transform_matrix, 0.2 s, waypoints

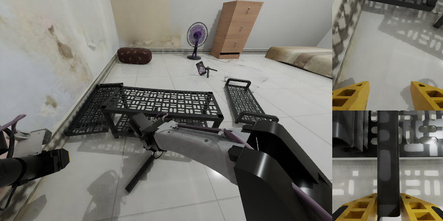R 352 17 88, 50 -7 -86, -13 -99 0, 22. L 233 356 178, 54 21 -82, 35 -94 -1, 46. Camera 59 -2 547, 76 -5 -65, -4 -100 3
right matrix: 0.857 -0.126 0.500 0.352 -0.107 -0.992 -0.067 0.017 0.504 0.004 -0.863 0.088; gripper: 0.022
left matrix: 0.766 0.353 0.537 0.233 0.283 -0.936 0.211 0.356 0.577 -0.010 -0.817 0.178; gripper: 0.046

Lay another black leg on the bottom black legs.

right matrix: 0.861 -0.120 0.494 0.354 -0.107 -0.993 -0.055 0.025 0.498 -0.005 -0.867 0.082; gripper: 0.000
left matrix: 0.767 0.353 0.536 0.233 0.283 -0.936 0.211 0.356 0.576 -0.010 -0.817 0.178
